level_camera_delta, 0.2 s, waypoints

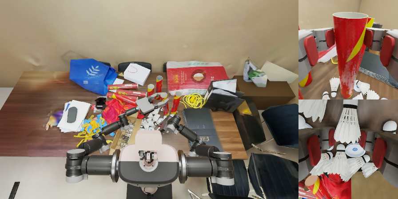R 79 1442 590, -30 94 17, -48 0 -88, 58. L 138 1167 782, 86 12 50, 51 -11 -85, 58. Camera 1462, 0 84 55, 100 0 0

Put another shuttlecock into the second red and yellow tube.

R500500500500500500491 L500500500500500500499
